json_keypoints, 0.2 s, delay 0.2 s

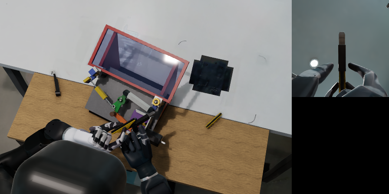R 362 0 249, 42 17 89, 60 68 -41, 25, tips 1 90 168, 1 137 181, -12 97 120, -32 101 120, -51 103 119. L 335 32 259, 77 -58 26, -63 -65 42, 10, tips -13 113 154, -13 152 159, 5 116 106, 20 117 104, 41 119 105. Camera -16 -147 1315, 39 13 -91, 31 -95 0
{"right": {"points": [312.1, -19.8, 141.9, 348.7, -15.3, 258.2, 375.9, 15.6, 239.8], "thumb": [1.5, 90.4, 167.8], "index": [1.2, 137.0, 181.2], "middle": [-12.0, 96.7, 120.1], "ring": [-32.1, 100.7, 119.6], "little": [-50.7, 103.5, 118.7]}, "left": {"points": [242.5, 101.1, 227.1, 326.0, 22.3, 265.1, 344.8, 41.9, 252.5], "thumb": [-12.8, 112.9, 154.3], "index": [-13.0, 151.6, 159.4], "middle": [4.7, 115.9, 106.3], "ring": [20.1, 116.5, 103.6], "little": [41.1, 119.4, 104.5]}}

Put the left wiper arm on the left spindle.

{"right": {"points": [313.1, -19.3, 142.8, 353.4, -10.4, 256.7, 373.1, 12.0, 243.2], "thumb": [1.3, 91.9, 167.2], "index": [1.3, 131.8, 179.8]}, "left": {"points": [241.6, 100.9, 226.6, 327.7, 24.8, 262.5, 340.4, 37.9, 254.2], "thumb": [-12.8, 112.7, 154.4], "index": [-13.0, 151.7, 159.5]}}
